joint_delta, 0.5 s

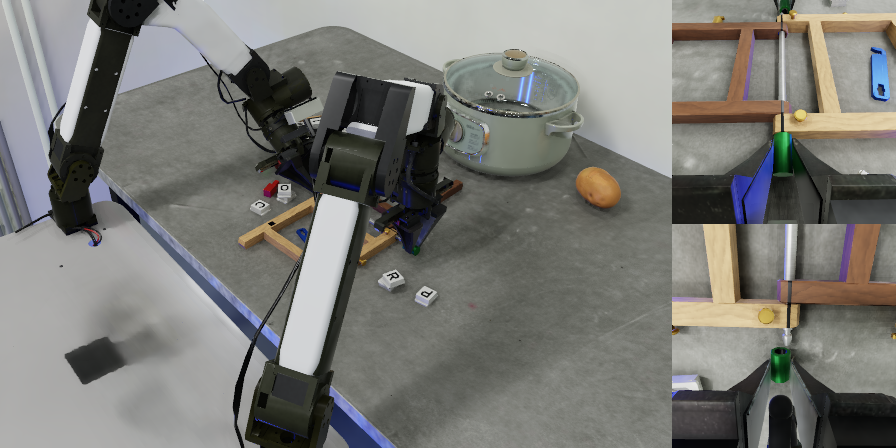R joints 30 128 103 -65 2 -66, 380 -98 16, -1 -2 -100, 100 9 -1, 14. L joints -7 115 62 -20 51 70, 363 121 13, 8 -80 -60, -100 -10 0, 14. Camera -263 -715 736, 49 62 -61, 78 -62 0

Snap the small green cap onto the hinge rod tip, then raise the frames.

R502506513501501498486 L501500500499500500486
